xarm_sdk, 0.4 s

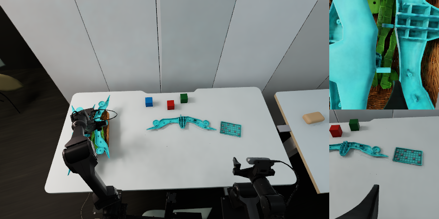R 107 -318 273, 84 -4 -53, -7 -100 -4, 100. L 372 431 148, 19 3 -98, 19 -98 1, 51. Camera -147 49 1095, 56 -2 -83, -6 -100 -2
right.set_servo_cartesian([107.4, -317.6, 273.3, -176.0, -57.6, -7.2])
right.set_gripper_position(850)
left.set_servo_cartesian([371.6, 431.2, 148.3, 179.4, -10.9, 11.0])
left.set_gripper_position(435)

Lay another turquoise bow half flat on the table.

right.set_servo_cartesian([107.5, -317.6, 273.3, -176.0, -57.7, -7.1])
left.set_servo_cartesian([374.0, 433.6, 133.8, 179.4, -11.0, 11.1])
left.set_gripper_position(443)
